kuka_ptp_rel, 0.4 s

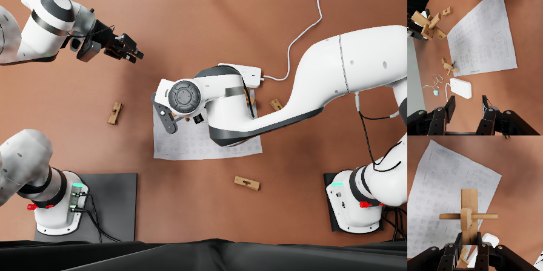R joints 33 19 45 -109 -44 120 -15, 249 56 235, 39 -2 -92, 83 43 35, 27. L joints 48 -5 -64 -136 -64 118 -143, 427 247 233, -13 -71 -69, 16 67 -72, 46. Camera -165 29 1102, 33 -1 -94, -1 -100 1

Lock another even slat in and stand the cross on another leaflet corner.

R: PTP_REL {A1 10.12, A2 5.98, A3 -3.89, A4 0.89, A5 -16.08, A6 -3.08, A7 5.68}
R: GRIP(0.0)
L: PTP_REL {A1 -1.71, A2 -9.84, A3 -2.80, A4 -5.32, A5 5.01, A6 4.96, A7 -4.25}
L: GRIP(45.9)
